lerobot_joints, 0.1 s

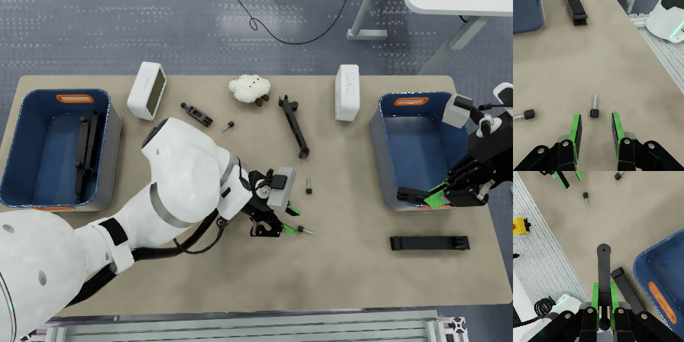R joints 2 -7 -6 -123 23 97 -60, 429 -340 193, -25 42 -87, 72 -53 -45, 14. L joints -19 25 -19 -113 -62 130 115, 416 -97 49, -31 -73 -61, -95 30 12, 39. Camera 300 3 717, 33 -4 -94, -2 -100 3
{"right_j1.pos": 2.4, "right_j2.pos": -7.1, "right_j3.pos": -5.8, "right_j4.pos": -123.4, "right_j5.pos": 22.9, "right_j6.pos": 96.7, "right_j7.pos": -59.6, "right_grip.pos": 16, "left_j1.pos": -19.1, "left_j2.pos": 24.6, "left_j3.pos": -19.2, "left_j4.pos": -112.7, "left_j5.pos": -61.8, "left_j6.pos": 130.4, "left_j7.pos": 115.5, "left_grip.pos": 44}

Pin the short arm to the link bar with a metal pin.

{"right_j1.pos": 2.2, "right_j2.pos": -8.2, "right_j3.pos": -6.0, "right_j4.pos": -124.3, "right_j5.pos": 21.1, "right_j6.pos": 97.2, "right_j7.pos": -59.8, "right_grip.pos": 0, "left_j1.pos": -17.9, "left_j2.pos": 26.8, "left_j3.pos": -21.0, "left_j4.pos": -111.8, "left_j5.pos": -64.1, "left_j6.pos": 130.8, "left_j7.pos": 127.5, "left_grip.pos": 44}
